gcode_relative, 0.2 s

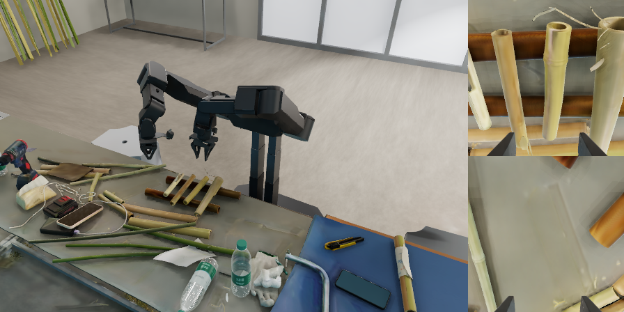R 554 -286 159, 4 -5 -100, 71 71 -1, 38. L 474 -71 173, 18 -4 -98, -12 99 -6, 36. Base. Camera 1524 687 1059, -71 -41 -56, -50 87 0

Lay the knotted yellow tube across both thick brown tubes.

T1 G91 G1 X0.0 Y0.0 Z0.0 A0.0 B0.0 C0.0 S38.9
T2 G91 G1 X0.6 Y0.6 Z1.7 A0.1 B-0.4 C0.1 S37.5
